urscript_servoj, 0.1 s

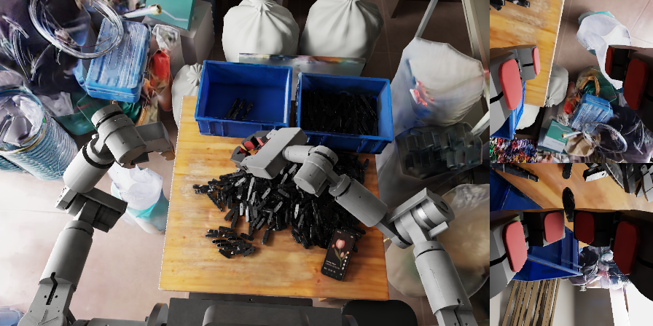R joints -21 93 30 -66 -127 -68 6, 628 68 92, 39 51 -77, -79 61 1, 2. L joints -157 -86 129 -93 -40 132 112, 532 354 189, 23 7 -97, -24 97 1, 106. Camera 41 17 1291, 41 3 -91, 6 -100 0
servoj([-0.3710, 1.6207, 0.5273, -1.1584, -2.2207, -1.1842, 0.1032]) # right
rq_move(249) # right
servoj([-2.7373, -1.5018, 2.2500, -1.6187, -0.6984, 2.2959, 1.9559]) # left
rq_move(0) # left

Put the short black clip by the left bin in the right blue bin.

servoj([-0.3416, 1.5786, 0.5284, -1.3136, -2.2416, -1.3020, 0.2642]) # right
rq_move(255) # right
servoj([-2.7410, -1.5067, 2.2544, -1.6159, -0.6967, 2.2938, 1.9566]) # left
rq_move(1) # left
